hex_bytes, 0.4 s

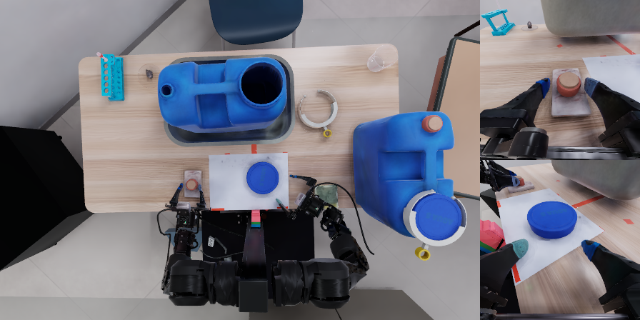R 110 1186 -133, -81 35 47, 50 -1 86, 93. L -236 1183 -124, 7 26 96, 100 0 -8, 60. Camera 1214, -4 100 -3, 100 4 0

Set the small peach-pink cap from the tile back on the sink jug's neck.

8008008008008008000008008008007FB8007FB994
